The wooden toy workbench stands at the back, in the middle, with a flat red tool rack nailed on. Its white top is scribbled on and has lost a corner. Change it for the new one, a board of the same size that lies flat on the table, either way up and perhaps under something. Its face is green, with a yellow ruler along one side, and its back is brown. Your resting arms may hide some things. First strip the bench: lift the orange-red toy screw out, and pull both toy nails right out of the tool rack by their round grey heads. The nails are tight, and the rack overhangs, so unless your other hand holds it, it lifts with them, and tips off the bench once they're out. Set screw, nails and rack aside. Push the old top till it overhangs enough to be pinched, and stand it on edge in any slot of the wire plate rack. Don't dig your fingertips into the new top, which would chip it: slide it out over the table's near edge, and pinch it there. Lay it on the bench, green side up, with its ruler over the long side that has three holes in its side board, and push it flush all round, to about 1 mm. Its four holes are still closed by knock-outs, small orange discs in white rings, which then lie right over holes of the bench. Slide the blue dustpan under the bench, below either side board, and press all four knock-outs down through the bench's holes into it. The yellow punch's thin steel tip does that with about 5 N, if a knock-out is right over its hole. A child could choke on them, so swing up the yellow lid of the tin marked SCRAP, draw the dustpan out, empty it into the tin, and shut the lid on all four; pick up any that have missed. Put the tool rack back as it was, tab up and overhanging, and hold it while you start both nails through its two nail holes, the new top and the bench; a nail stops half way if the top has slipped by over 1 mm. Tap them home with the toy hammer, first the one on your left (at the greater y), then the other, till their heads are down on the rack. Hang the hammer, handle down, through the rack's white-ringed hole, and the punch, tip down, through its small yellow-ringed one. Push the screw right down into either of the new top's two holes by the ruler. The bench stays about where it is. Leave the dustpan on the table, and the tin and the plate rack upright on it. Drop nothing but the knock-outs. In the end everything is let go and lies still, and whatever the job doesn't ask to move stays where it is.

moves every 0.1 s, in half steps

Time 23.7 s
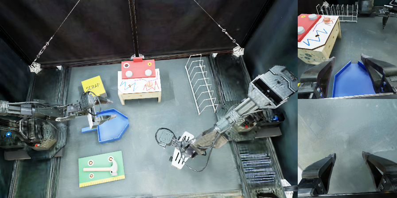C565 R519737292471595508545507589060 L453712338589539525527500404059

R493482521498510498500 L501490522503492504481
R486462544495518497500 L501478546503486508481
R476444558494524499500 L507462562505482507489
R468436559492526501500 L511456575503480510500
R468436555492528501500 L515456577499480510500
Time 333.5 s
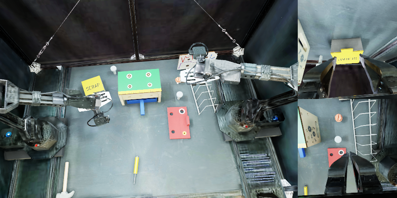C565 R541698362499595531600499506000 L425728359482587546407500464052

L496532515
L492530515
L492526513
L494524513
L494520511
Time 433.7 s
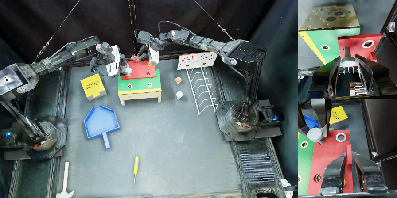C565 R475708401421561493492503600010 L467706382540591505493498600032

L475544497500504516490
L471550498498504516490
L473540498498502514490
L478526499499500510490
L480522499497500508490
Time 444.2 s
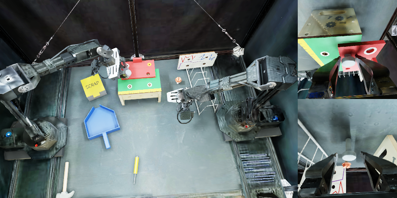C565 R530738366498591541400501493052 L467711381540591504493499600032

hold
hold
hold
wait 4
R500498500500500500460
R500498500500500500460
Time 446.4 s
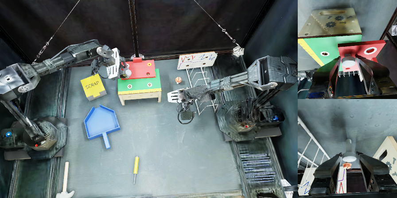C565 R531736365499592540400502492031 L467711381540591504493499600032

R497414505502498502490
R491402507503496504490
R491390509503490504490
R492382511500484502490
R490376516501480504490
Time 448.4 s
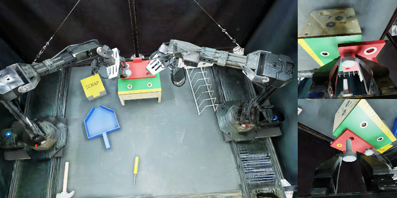C565 R496694381473592527430500429031 L467711381540591504493499600032

R460490520503490504490
R470488516503492504490
R482494513
R490500512
R491502509
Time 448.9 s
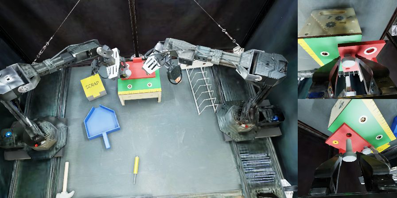C565 R491696383470592526434500425031 L467711381540591504493499600032

R495504507
R497508507
R499512504
R501510504
R501504506
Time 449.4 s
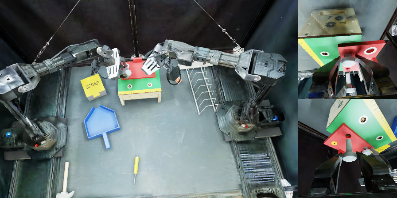C565 R490698383470592526435499424031 L467711381540591504493499600032

R501500504
R501498504
R503498506
R503498504
R503498504
R501498504
R501498504
R501498504
R501496504
R501496504
R501498504
R501496504
R500496502
R500496502
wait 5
R498502500
R498508500
R498510500
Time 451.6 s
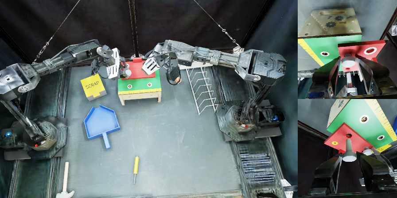C565 R490698383469591526434500425031 L467711381540591504493499600032

R498514500
R500520498
R502520498
R502514498
R502510498
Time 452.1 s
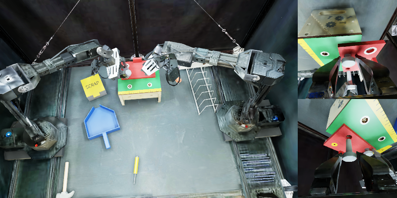C565 R490700384469591527434500425031 L467711381540591504493499600032

R501508496
R502508498
R502508498
R502508498
R502508498
R502508498
R502506498
R500504498
hold
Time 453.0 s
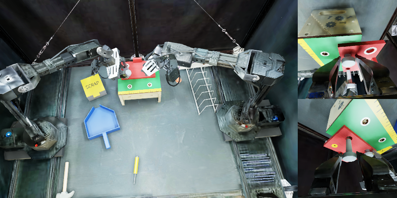C565 R490701384470592526434500425031 L467711381540591504493499600032

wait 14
R500498498
R499498496
hold
hold
R498504498500500498490
R498510498
R496508499
R496510499498498498490
R498512498
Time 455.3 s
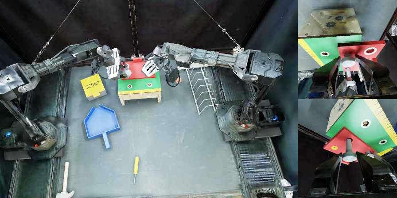C565 R490703383471592525434500425031 L467711381540591504493499600032

R498508498
R498504500
hold
hold
hold
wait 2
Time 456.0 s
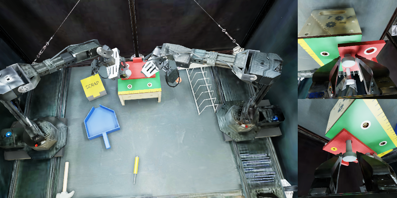C565 R490704383471593525435500424031 L467711381540591504493499600032

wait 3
R500500502
R500500502
hold
R500506502500502498490
R500508502499502496490
R500506500
R498506500
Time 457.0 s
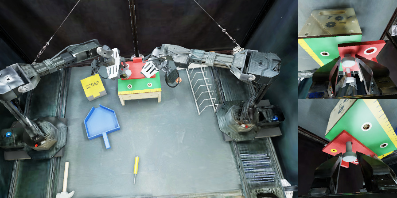C565 R490705383473593525435501424031 L467711381540591504493499600032

R498510500500502498490
R498508500
R500506500
R500504500
R500504500
R500504500
R502506500
R502506500
R500504500
R500504500
R500504500
R502506500
R502506500
R500504500
R500504500
R502506500
R502506500
R500504500
R500504500
R502506500
R502506500
R500504500
R500504500
R502506500
R502506500
R500504500
R502506500
R504514497497502496490
R509522493495502495490
R511528490493502493490
R514536488491502491490
R516540486490504489490
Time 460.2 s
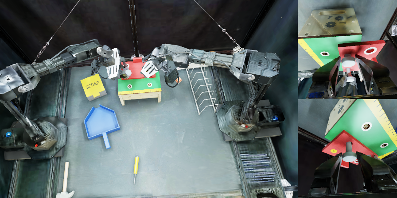C565 R490706384473593524434500425031 L467711381540591504493499600031

R518544481490502487490
R518544481490502487490
R518542481490502489490
R518540483492502489490
R518540483492502489490
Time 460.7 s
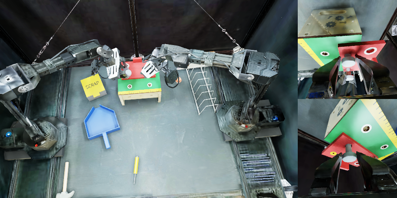C565 R490707383473594523434500425030 L467711381541591504493499600031

R516534486492500489490
R508526497499500494490
R499516506506498501490
R499518506
R505520503
R506510501
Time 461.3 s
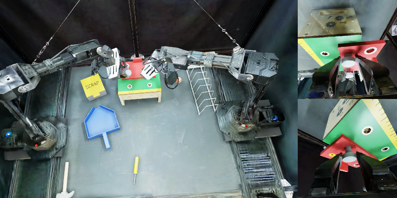C565 R489709383473593524435500424030 L467711381541591504493499600031

R504506501
R504506501
R507506503
R507506503
R504506501
R506506501
R507506503
R506504501
R506504501
R507504503
R504504501
R506504501
R504504501
R504504501
R507506503
R506506501
R506504501
R507504503
R506504501
R506504501
R506504501
R506504501
R504504501500502498521 L500500500500498500519
R504504501500502498521 L500500500500500500519
R504504501500502498517 L500502502500500502516
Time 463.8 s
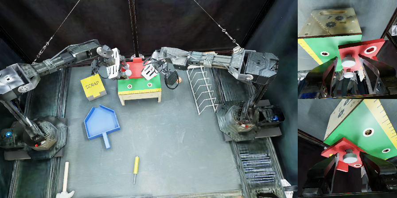C565 R490710383474593524435502424048 L467711381540591504493499600048

L500502502
L500500500
hold
hold
hold
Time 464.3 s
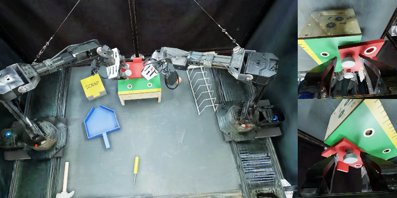C565 R490710383474593525435502424050 L466711381540592504493499600049

hold
R498472500 L502470502
R498442500 L502440502
R500424502496504503500 L494428485500506500500
R507416505495508505500 L486430470502514502500
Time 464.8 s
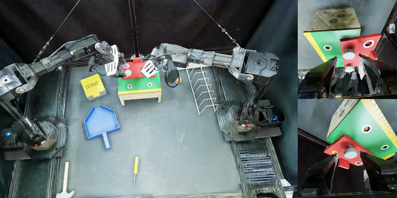C565 R491704383477595522433501426050 L465703380538592502495500600049

R515428508491514507500 L476454449503522504500
R519444507487518508500 L471474436505528505500
R519456507485518508500 L466494434503528506500
R517462506485520508500 L464506430501526508500
R517464506485520508500 L459510427499526508500
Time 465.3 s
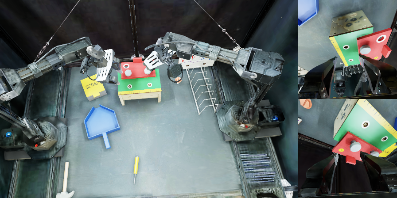C565 R496698384478597514423492436050 L459699367535594498514497599049

R517464504485520508500 L459510423499528510500
R510468503491514507500 L470510446501520508500
R511470505491514507500 L470514446501520508500
R510468503487516508500 L465518438501522508500
R515470504485520506500 L459520427499526508500
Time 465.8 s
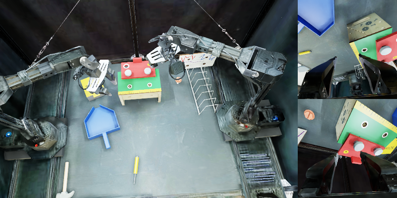C565 R500696384479598507416485448050 L451700353530595493530497595049

R511472506489516506500 L468516444499520508500
R511472505489516508500 L468518444499520508500
R512472502489518508500 L465522436499522508500
R514474502487520508500 L459524427499526510500
R510478503489514506500 L468522444501520508500
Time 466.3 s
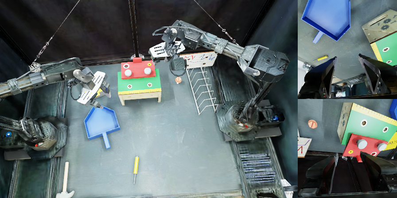C565 R504694385478597500410479462050 L444702339524597489545498589049

R512482500489514506500 L466522444501520508500
R514482500487518506500 L463526437499522510500
R516480502485520506500 L459528429499526510500
R516486500486514504500 L468524444499520510500
R516488500486514504500 L466526446499520510500
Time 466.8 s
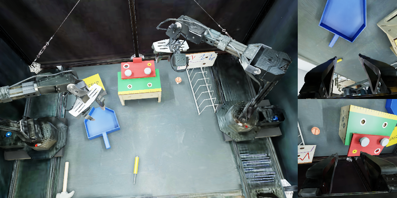C565 R507693386476597492407474475050 L437705326518598487559500581049

R516488498484518504500 L461528439499522510500
R520490499484520504500 L458530429500526512500
R516490498488514504500 L466526446501520510500
R514490498486514504500 L466526446501518510500
R516492498484518504500 L461530441502520512500
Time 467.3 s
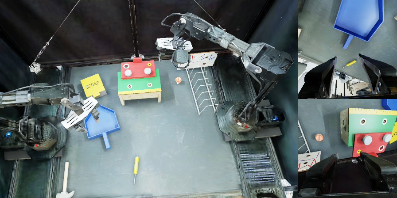C565 R511693386473595485405472490050 L430708314512598486570501571049

R520492499482520505500 L458532429500524512500
R516490498488516504500 L466528448499518510500
R516492498486516504500 L466528448499518510500
R516494496484518504500 L463532443502518512500
R520496499482520505500 L456534430502524514500
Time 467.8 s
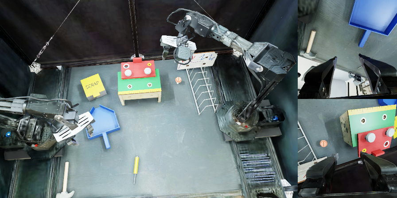C565 R515694387470593478405471506050 L423712300505599485580505559049

R514494500488514504500 L466528448502520512500
R516494498486514504500 L467530450501520510500
R516496496484518504500 L464532447504518512500
R520498499482520505500 L456536434504524512500
R516496500488516504500 L465532451504520512500
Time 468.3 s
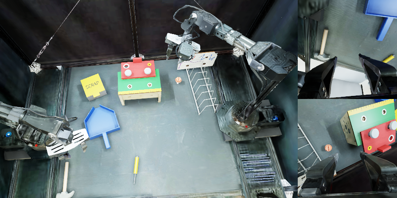C565 R519695388466590473407471522050 L416716287498599486589508545049

R516500500486516504500 L465534453502518512500
R518504497484516504500 L462536447504518514500
R522506499482520505500 L456540434504524514500
R518502499486516504500 L462534449504520512500
R508496497492508503500 L465534453504518512500
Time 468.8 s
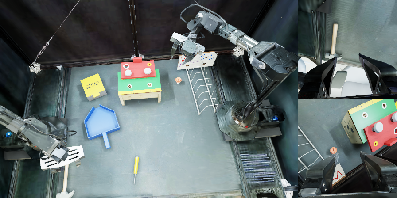C565 R523697388462587468410473535050 L409721275492599488594512531049

R501492496 L462538449504520514500
R497492492 L457540440504524514500
R497492494 L467532450503518510500
R497492494 L476526457503516508500
R497492494 L480524462503514508500
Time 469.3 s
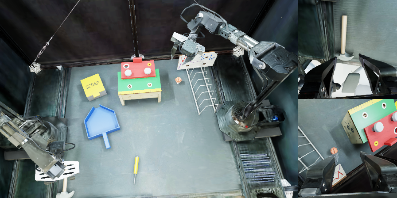C565 R523697388461586467410474536050 L402726264485598491597517518049

R497492494 L483524464503514508500
R497492494 L486520470503512508500
R497494496 L486518476503508506500
L489516481501506504500
L491514483501506504500
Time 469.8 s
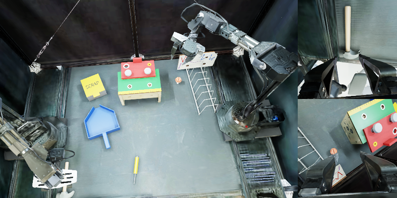C565 R523696388461586467411473536050 L399729259482598492598519511049

L494514487503506504500
L492514487503506506500
L492512487503506504500
L492512487503506504500
L495510491501504504500
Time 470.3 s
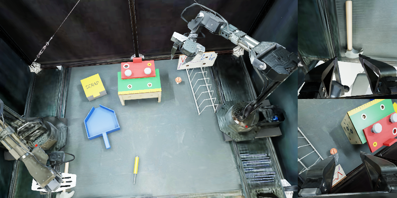C565 R523696388460586467411473536050 L398730256480598494598520507049

L497508496
L500508500
L500508500
L498508498
L500508500
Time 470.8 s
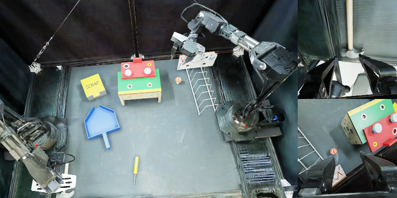C565 R523696388460586467411473536050 L397731256479598494598521507049

L500504500
L500504500
L500504500
L500504500
L500504500
L500504500
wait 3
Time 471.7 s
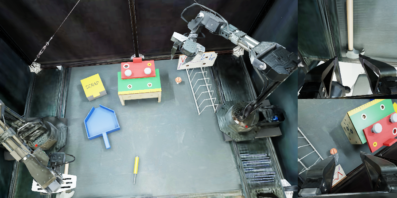C565 R523696388460586467411473536050 L397731256479598494597522507049

hold
hold
L500518500500500500482
L500536498500500500482
L494548501502500500490
L491548507
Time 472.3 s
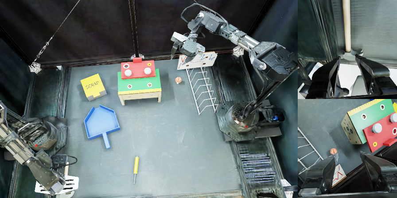C565 R523696388460586467411473536050 L398736254480598493598521507032

L489538508
L487532508
L487528508
L487526510
L487520510
